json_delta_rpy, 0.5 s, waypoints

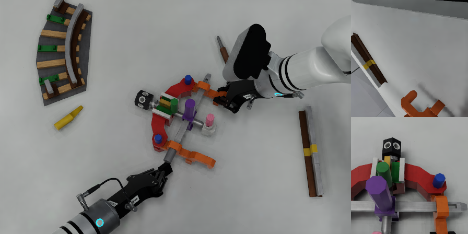R 442 -83 37, 20 45 -87, 92 -40 0, 16. L 289 30 40, 63 -69 -36, 30 64 -70, 0. Camera 110 14 790, 35 0 -93, 0 -100 0

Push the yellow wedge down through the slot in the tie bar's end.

{"right": {"position": {"x": 0.1, "y": -0.9, "z": 0.2}, "rotation": {"roll": 0.1, "pitch": 0.1, "yaw": -0.3}, "grip": 0.54}, "left": {"position": {"x": 10.2, "y": 50.0, "z": 20.0}, "rotation": {"roll": 14.4, "pitch": 1.4, "yaw": -4.1}, "grip": 0.52}}
